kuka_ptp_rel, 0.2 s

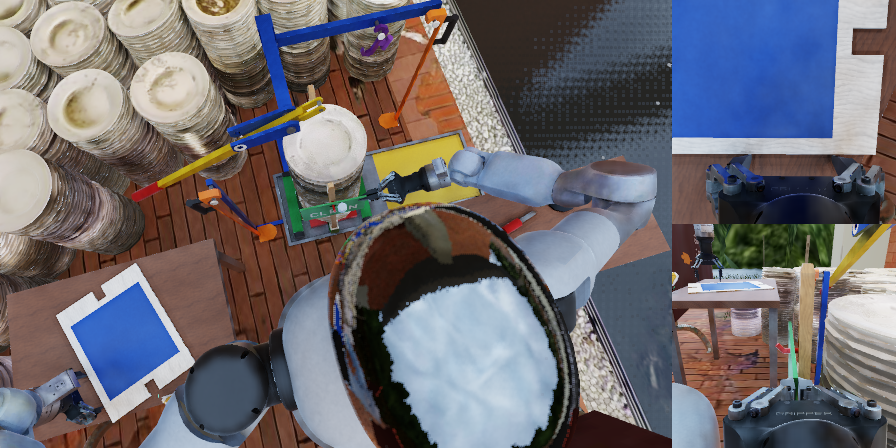R joints -25 30 -53 82 45 35 -43, 331 -99 472, 7 95 -29, 100 -7 2, 5. L joints 150 -36 -88 -90 12 -10 55, 34 693 475, -3 8 -100, -94 -34 0, 89. Camera 50 58 1474, 22 -6 -97, -28 -96 0

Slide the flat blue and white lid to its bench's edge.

R: PTP_REL {A1 -0.29, A2 0.02, A3 0.44, A4 0.00, A5 -0.08, A6 -0.07, A7 -0.10}
R: GRIP(0.0)
L: PTP_REL {A1 -0.30, A2 -1.51, A3 0.18, A4 -3.41, A5 -2.19, A6 4.06, A7 1.25}
L: GRIP(87.9)
